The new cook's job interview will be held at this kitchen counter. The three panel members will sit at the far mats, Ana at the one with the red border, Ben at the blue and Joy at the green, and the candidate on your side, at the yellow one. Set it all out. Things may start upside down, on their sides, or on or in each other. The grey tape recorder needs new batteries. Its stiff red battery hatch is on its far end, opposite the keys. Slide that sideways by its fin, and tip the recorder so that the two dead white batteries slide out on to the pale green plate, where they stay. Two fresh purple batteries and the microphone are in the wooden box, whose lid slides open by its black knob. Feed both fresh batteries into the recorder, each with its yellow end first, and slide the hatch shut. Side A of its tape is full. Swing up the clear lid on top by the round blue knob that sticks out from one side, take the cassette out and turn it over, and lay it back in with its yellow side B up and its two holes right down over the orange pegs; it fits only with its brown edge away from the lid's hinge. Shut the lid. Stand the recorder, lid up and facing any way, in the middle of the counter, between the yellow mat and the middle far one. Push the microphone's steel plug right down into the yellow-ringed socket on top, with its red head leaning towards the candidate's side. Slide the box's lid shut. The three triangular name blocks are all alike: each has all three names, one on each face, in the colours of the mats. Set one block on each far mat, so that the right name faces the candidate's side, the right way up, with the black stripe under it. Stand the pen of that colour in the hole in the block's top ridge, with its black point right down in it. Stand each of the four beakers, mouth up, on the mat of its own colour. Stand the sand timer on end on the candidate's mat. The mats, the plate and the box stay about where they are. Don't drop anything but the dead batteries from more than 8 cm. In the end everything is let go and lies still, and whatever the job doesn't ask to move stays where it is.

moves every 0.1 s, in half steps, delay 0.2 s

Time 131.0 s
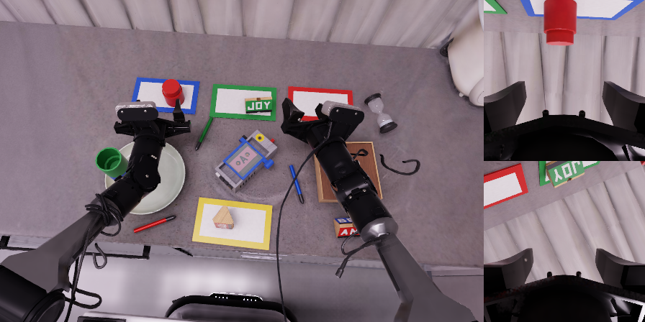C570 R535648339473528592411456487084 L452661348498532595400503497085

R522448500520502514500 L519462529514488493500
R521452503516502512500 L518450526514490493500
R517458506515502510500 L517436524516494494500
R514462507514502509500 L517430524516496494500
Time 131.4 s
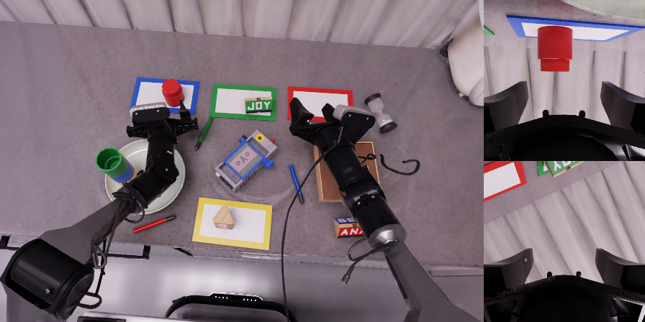C570 R538645337473523594413453486084 L453672353488534593401502486082

R510464507514500509500 L518424522519498493500
R510466507512500508500 L519418520519500493500
R507466508512500508500 L521410517519504493500
R505466509513500506500 L524406516519506493500
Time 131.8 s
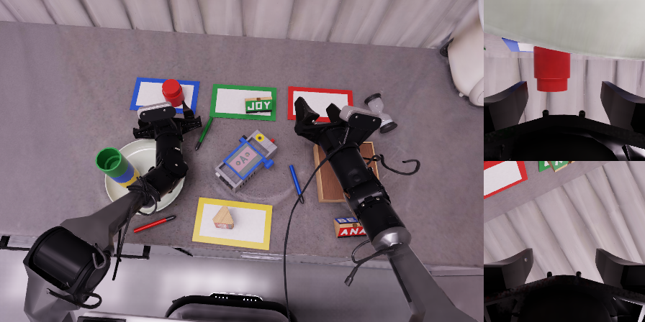C570 R540643337474521594414451487084 L452678356481536591402501479082

R502468510513500506500 L524404516520506494500
R502468510513500506500 L525406518520506494500
R502468510513500506500 L525408518519506493500
R502468510513500506500 L524402516519506493500
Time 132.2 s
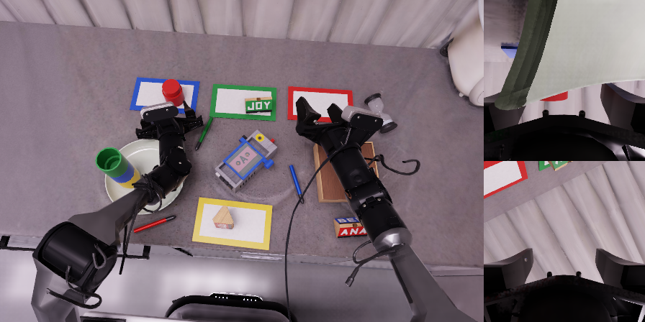C570 R541643337474521594414451487084 L453680357479537591403501477082

R503472508509500504500 L523396513520508494500
R503480508507500503500 L523392511520508494500
R503486508 L522390510521508492500
R500492504 L523390511521510492500
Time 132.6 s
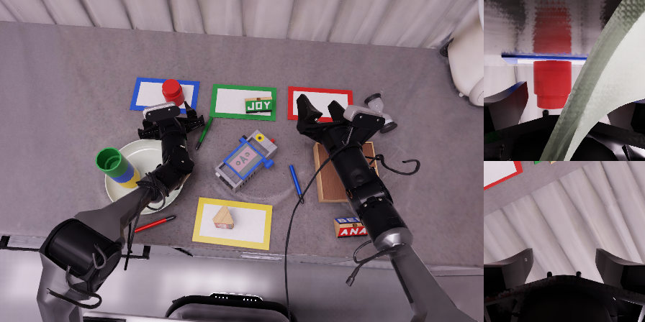C570 R541641337473517595415450485084 L453682358478537590403501476082

L523390511520510494500
R499506502 L521398508520508494500
R499506502 L516420503515508496500
R499506502 L511450501508506497500
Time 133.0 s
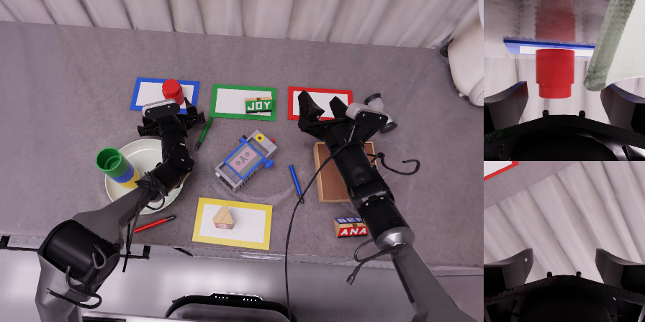C570 R541639338473514595415450483084 L454677359479534592403503477082

R499504502 L506478501
L502494501
hold
hold
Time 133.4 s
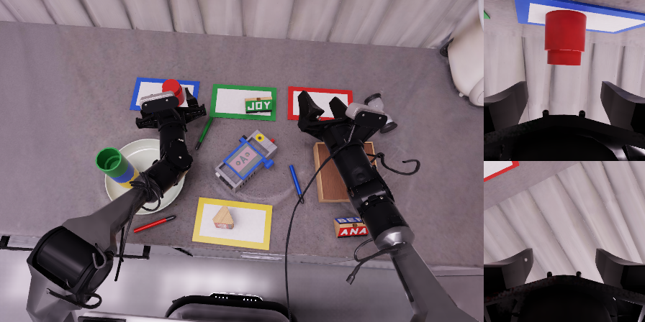C570 R541639338473515595415450484084 L456669359482529594402505480082

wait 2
L494508508
L490512515
L492520523497498501500
L492532525
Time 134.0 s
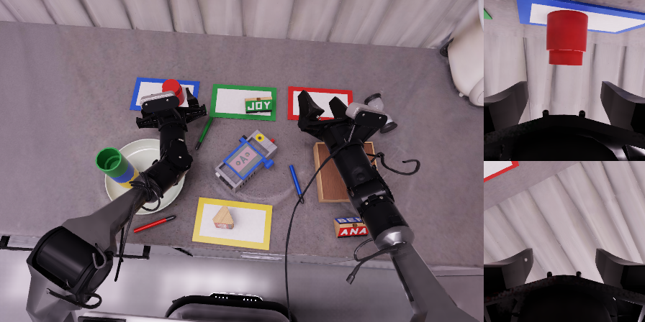C570 R541639338473515595415450484084 L456669360483529594402505480082

L492540525494500504500
L492544525494500504500
L494540526494500504500
L494538526
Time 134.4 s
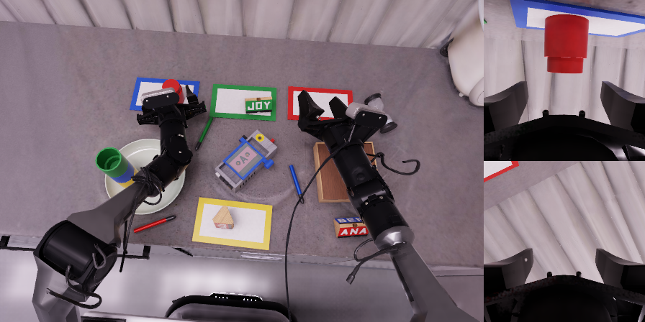C570 R541639338473515595415450484084 L455672363482530594402505480082

L494536526495500502500
L494536526
L494534526495498502500
L492534525
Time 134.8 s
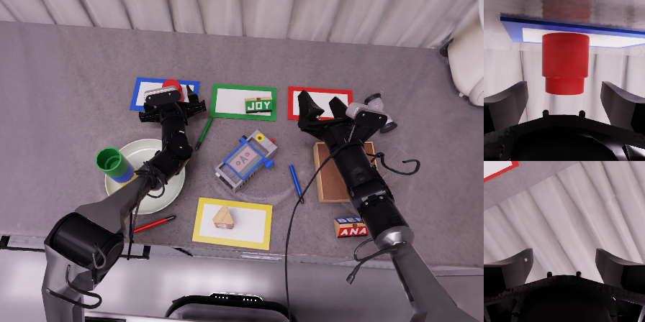C570 R541639338473515595415450484084 L455677367482532593402503480082

L497536521495498502500
L499534517
L499524511
L497514505
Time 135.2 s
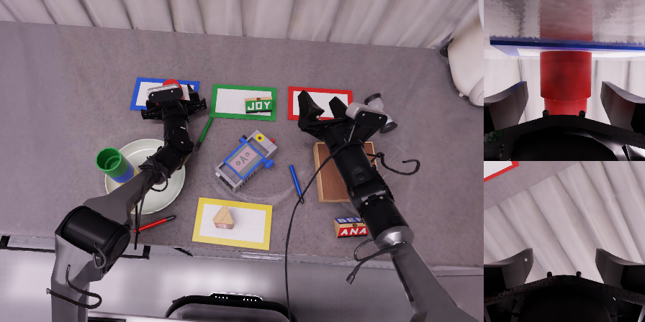C570 R541639338473515595415450484084 L454682371481533592402501480082

L497506501
L497504501
L499504502
hold
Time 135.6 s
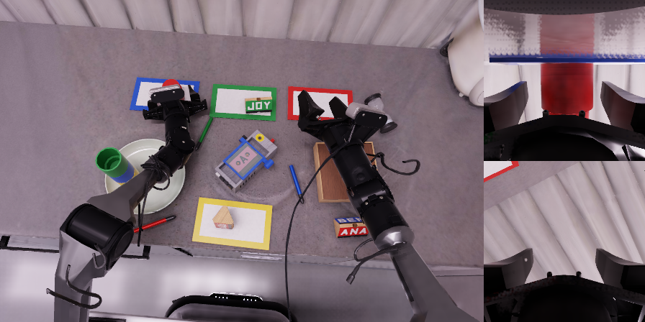C570 R541639338473515595415450484084 L454684372481534592402500480082

L497502501499500497460
L498504499498500499460
L498502499498500499460
L500502500500500500460
L500502500500500500460
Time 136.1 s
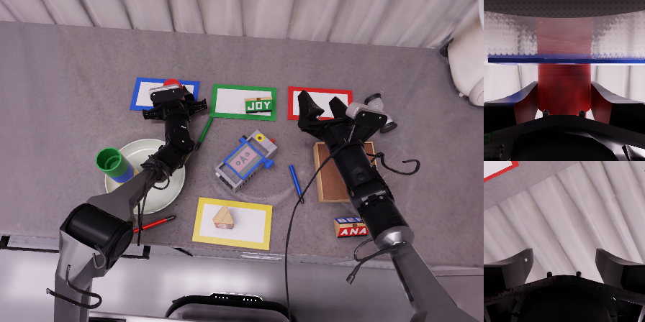C570 R541639338473515595415450484084 L454684372481534592402501480054

L501502498500500500460
L499490497497500501490
L499476497
L499464497
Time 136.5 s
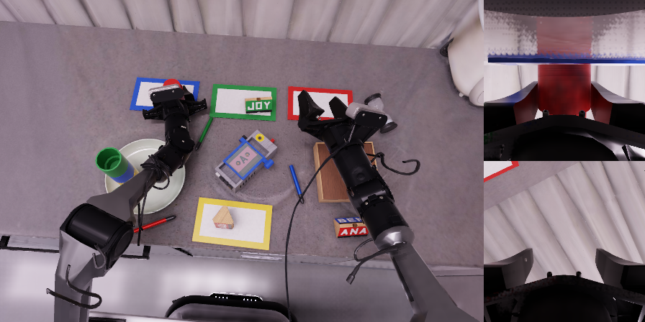C570 R541639338473515595415450484084 L454684372481535592402501480054

L500454500
L501456503
L503464504505502498490
L504474502
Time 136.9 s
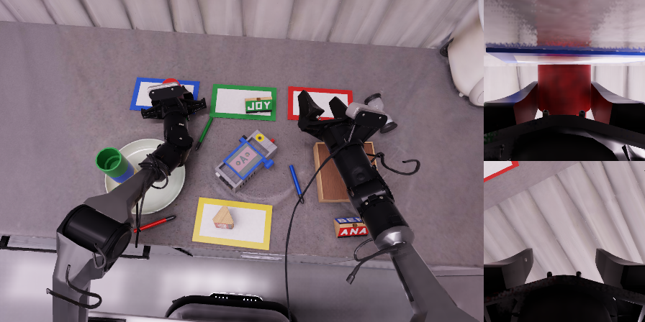C570 R541639338473515595415450484084 L454682372480537591402499479054

L504478502
L504478502
L504480502
L504484502
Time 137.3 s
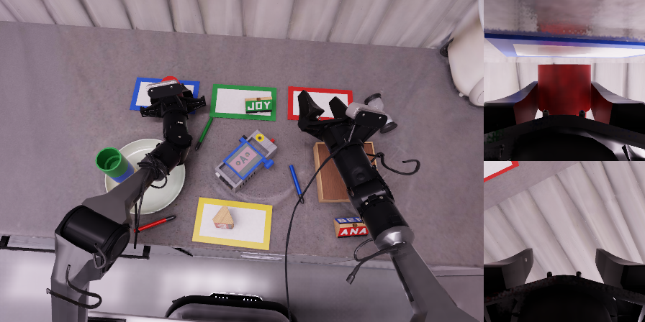C570 R541639338473515595415450484084 L454680372480537591402500479054

L504490502
L502496501
hold
hold
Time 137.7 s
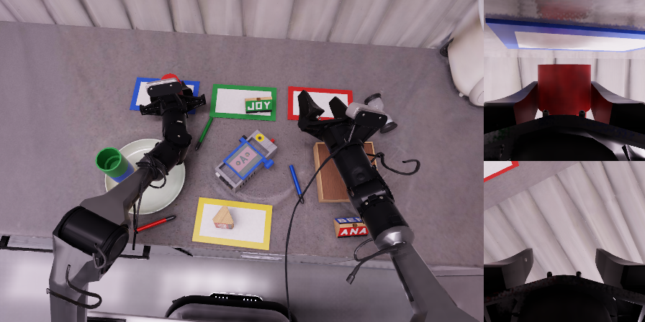C570 R541639338473515595415450484084 L454678372481535592402500480054

R486504493499496502500 L512498494501502489490
R470508488500492504500 L523498489499504479490
R447516477499484506500 L536494480496508467490
R427524468498478508500 L541494473495510460490
R439524471498480508500 L535498477496508467490
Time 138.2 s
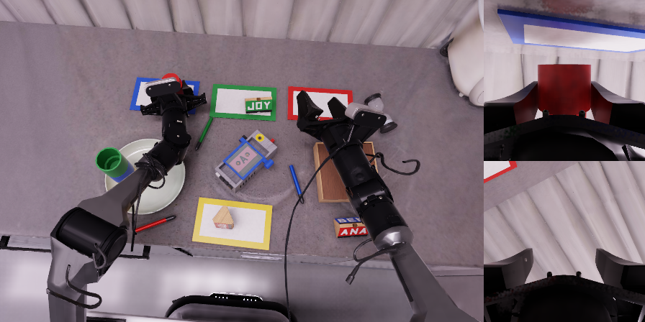C570 R539639337472514595416448483084 L456677371485536592402507481054

R434526471499480506500 L535500477495508469490
R429530468497478505500 L538500476493512468490
R432532470497480505500 L538502476492512470490
R430534469495478506500 L541500473490512464490
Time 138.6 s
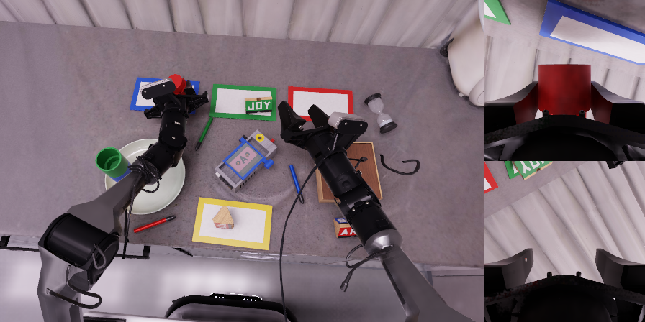C570 R529642333462514591421444475084 L460674368495539592405526484054

R432534470495478506500 L541502471487512458490
R449532478496482505495 L544502468484512455490
R463528485496486503495 L544502468480512453490
R480520491497492501500 L541502469478510452490
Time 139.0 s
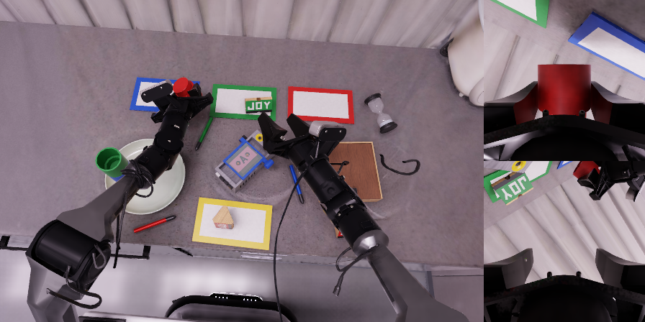C570 R519646330452514586426441468083 L468672364510542590411545489054

R490514493 L541502471477510451490
R494508493 L541504471475510450490
R496506494 L542504471472510451490
R496506494 L543504470470510451490
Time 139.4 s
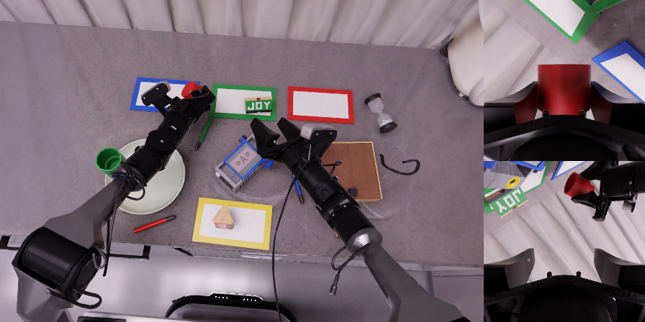C570 R515649329448515584427440466080 L474670360527545585425565489054

R496506494 L543502470469508450490
R498506495 L545500470465508448490
R500504496 L547498471465508448490
L549492472464510450490
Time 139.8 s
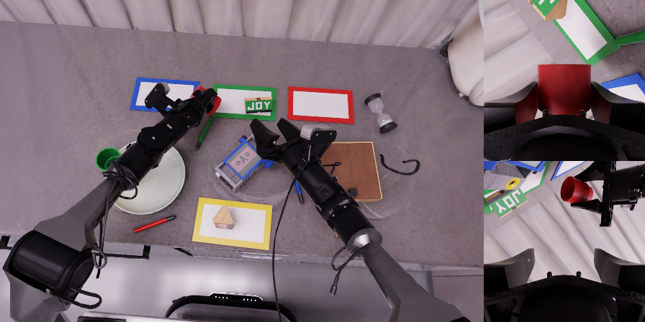C570 R515649329448515584428440466080 L480668355542548577441579483054

L549488472463510452490
L549484472460508450490
L548486474458508453490
L548488474455510454490
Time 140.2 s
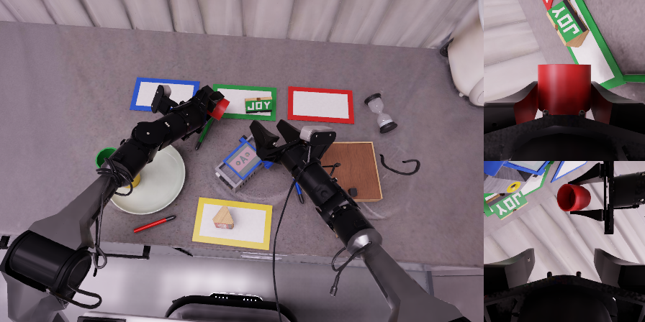C570 R515650328447515584428440465080 L486666351556550566458586471054

L550492475453510454490
L550494473451508455490
L550492473450508456490
L551486471448508455490
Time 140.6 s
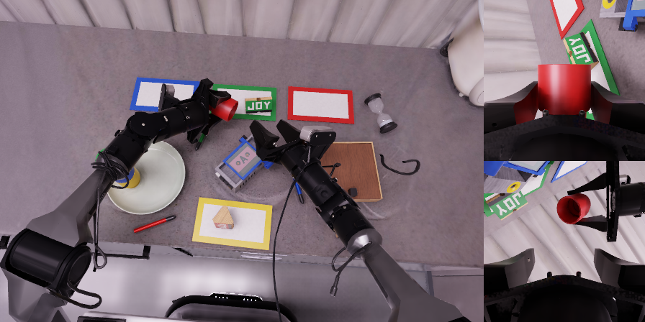C570 R515650328447515584428440465080 L491663348567549556472586458054

L551482471448508455490
L554478470446508455490
L553478472448508455490
L542482478460506463490
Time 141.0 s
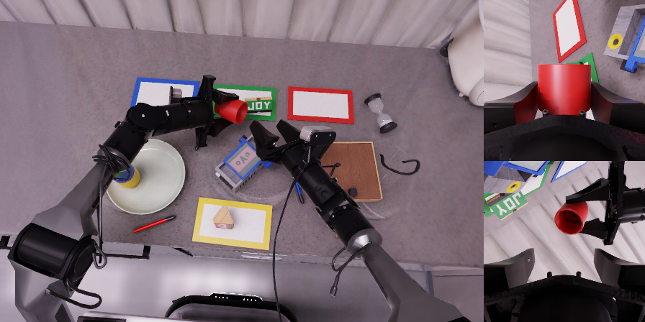C570 R515650328447515584428440465080 L498660344577548541485577438054

L539482479463506467490
L540480481465506466490
L539476483465506466490
L536478484469506468490
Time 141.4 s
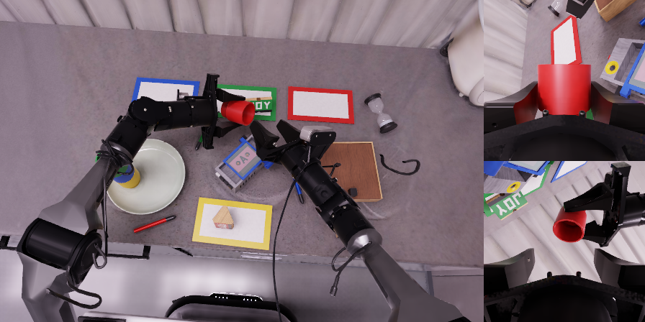C570 R515650328447515584428440465080 L501658341582547532490568427054

L535478483471504468490
L536478484471504468490
L536478484471504468490
L533478487474504470490
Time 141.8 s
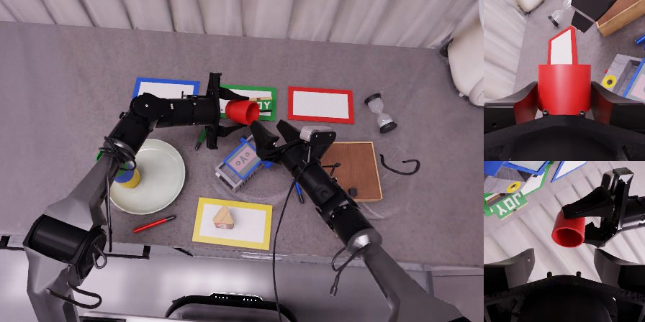C570 R515650328447515584428440465080 L504657340585545527493561421054

L530480488478504472490
L530482488480504473490
L527482489481504475490
L526480488483504476490
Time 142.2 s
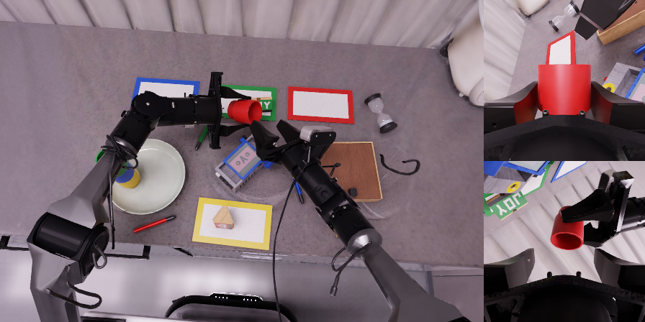C570 R515650328447515584428440465080 L505657340587543525496556417054

L526480488484504477490
L524482487484504477490
L524482487486504478490
L521482488488502479490
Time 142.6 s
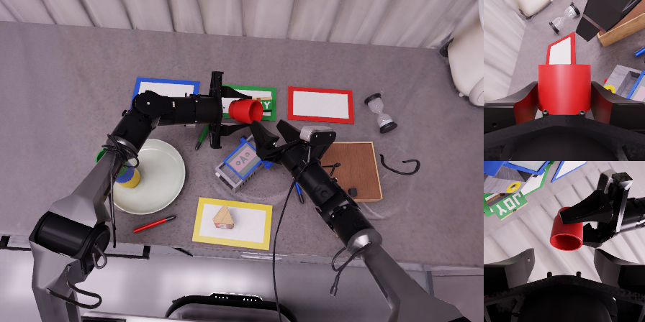C570 R515650328447515584428440465080 L506657340588542524496555417054

L517480492491502482490
L513482495492500485490
L509488495494500490490
L505490498496500494490
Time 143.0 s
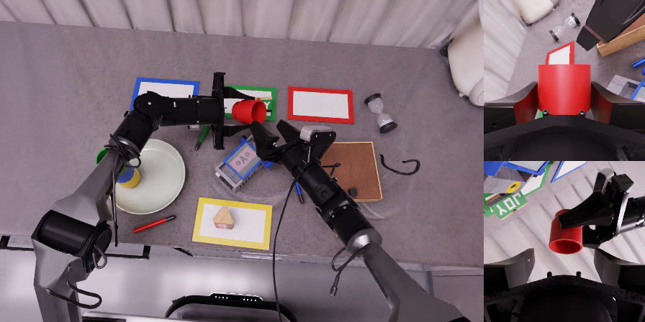C570 R515650328447515584428440465080 L508656339590538521499552414054

L503494499
hold
hold
hold
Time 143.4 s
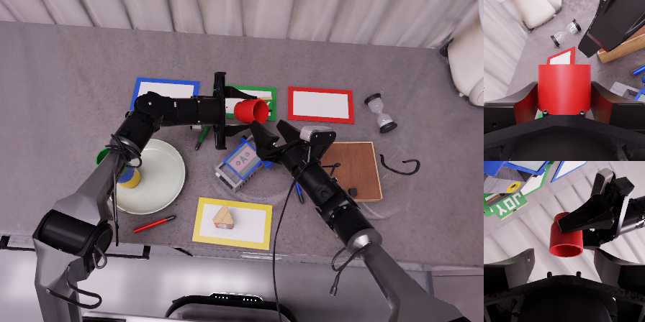C570 R515650328447515584428440465080 L509655338591535520500550413054

R492498507
R483498512
R481498522502498501500
R482500529
R484506534
R485504533
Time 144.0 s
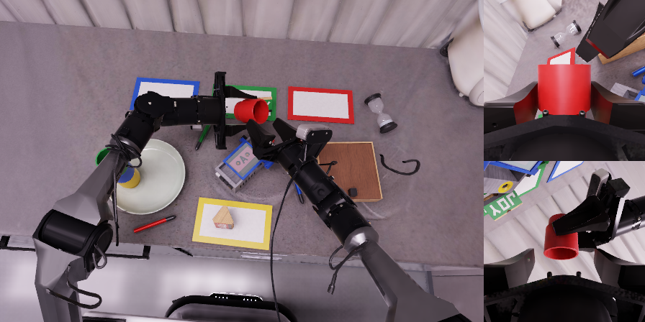C570 R512649329446514583429440464080 L509655338591535520500550413054

R490504526
R493502523
R495502524
R495502524
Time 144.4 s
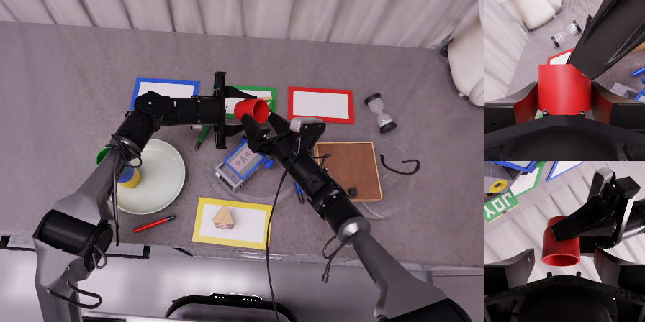C570 R510650333445514583429440463080 L509655338591535520500550413054

R495502520
R495502520
R497502521
R499500521
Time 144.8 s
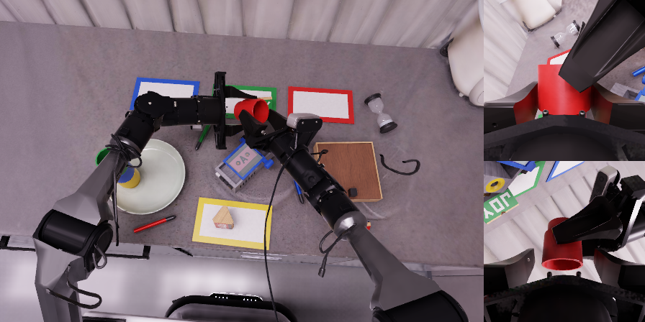C570 R509650335445514583429441463080 L509655338591535520500550413054

R501500516
R501498512
R501496507
R503496508
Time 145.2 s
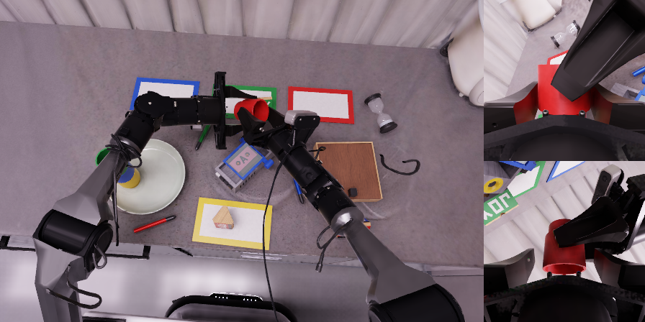C570 R508651337446514583429440463080 L509655338591535520500550413054

R503496508
R503496508
R502496505
R503498504
R501500503500500500460
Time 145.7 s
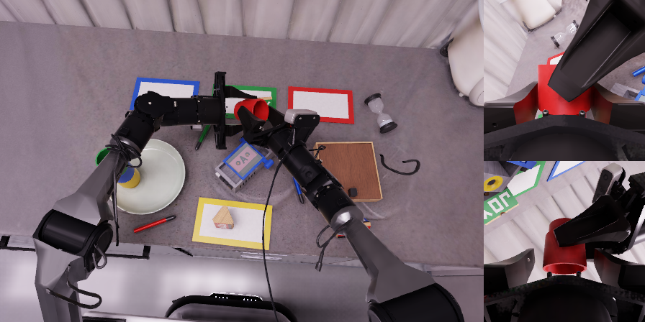C570 R509651338446515583428440464080 L509655338591535520500550413054

R500500500500500500460
R500500500500500500460
R500500500500500500460
R500500500500500500460
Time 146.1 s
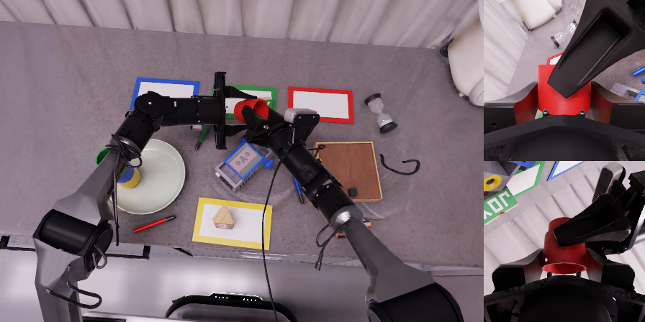C570 R508651338446515583428440464053 L509655339591535520500550413054

R500500500500500500460
hold
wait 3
L500500500502500501527
L500500500502500501527
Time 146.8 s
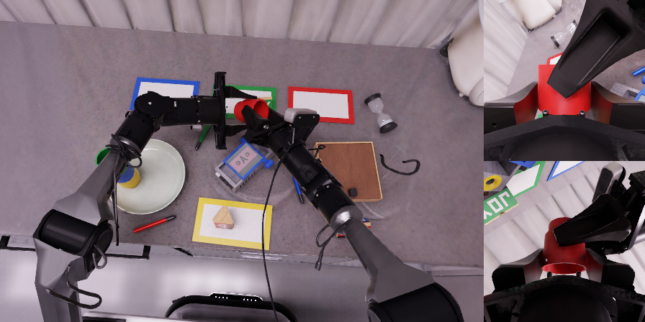C570 R508651338446515583428440464053 L509655339591535520500550413054

L500500500500500500522
hold
hold
hold
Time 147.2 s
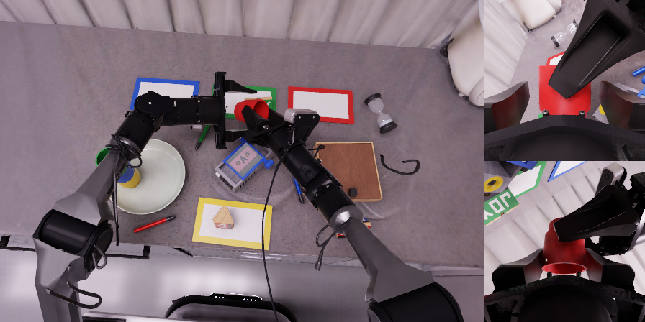C570 R508651338446515583428440464053 L509655339591535520500550413079

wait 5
R513510506495506491490 L485498490500502500500
R526522515492514485490 L469496481500504500500
R542532524485522475490 L446492479498504504500
R553534529484526468490 L425490485499500506500
R556530531481524465490 L414490481502496519500
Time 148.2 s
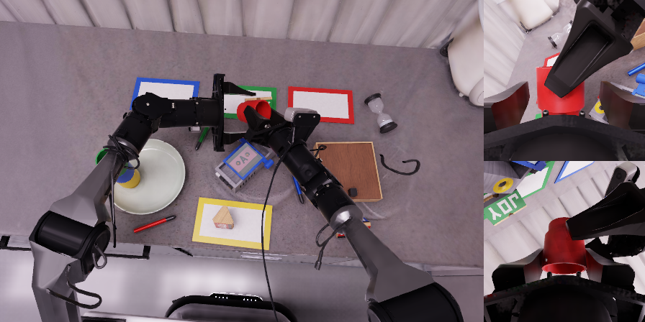C570 R511653339450520584424442469053 L507654337592536519499549413079

R556528531481520465490 L409496472505496531500
R543522525485514471490 L431502474506498529500
R546522524484512473490 L435502469504498529500
R552522527484514473490 L431502467503498530500
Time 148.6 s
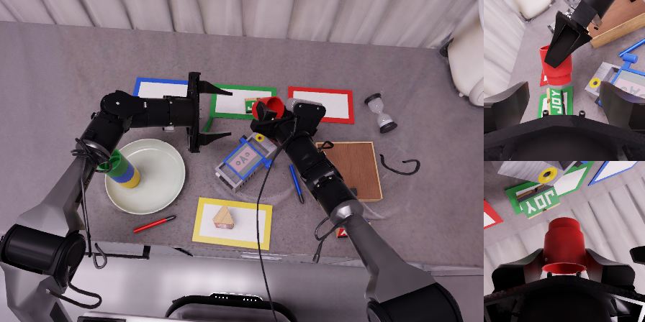C570 R518657344465535587413454484054 L493650334587543522496552415079

R557520529483514470490 L423502466504496533500
R560520528483514470490 L417500465506494534500
R561522529482512467490 L415504464509492533500
R562522527480510468490 L419508466507492532500
